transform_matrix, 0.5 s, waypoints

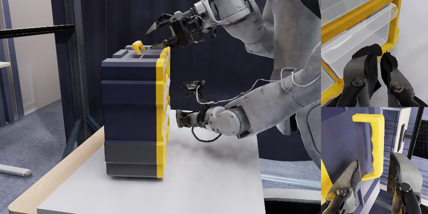R 412 138 346, 88 22 -42, 42 6 91, 33. L 347 11 77, 79 -58 -20, -59 -80 -1, 0. Camera 162 1036 429, 23 -93 -29, -97 -24 0
right matrix: -0.223 0.416 0.881 0.412 0.974 0.063 0.217 0.138 0.035 0.907 -0.420 0.346; gripper: 0.033
left matrix: 0.159 -0.595 0.788 0.347 -0.127 -0.804 -0.581 0.011 0.979 -0.008 -0.204 0.077; gripper: 0.000

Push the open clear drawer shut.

right matrix: -0.245 0.469 0.849 0.404 0.968 0.066 0.242 0.135 0.057 0.881 -0.470 0.357; gripper: 0.032
left matrix: 0.160 -0.603 0.782 0.328 -0.128 -0.798 -0.589 0.006 0.979 -0.005 -0.205 0.076
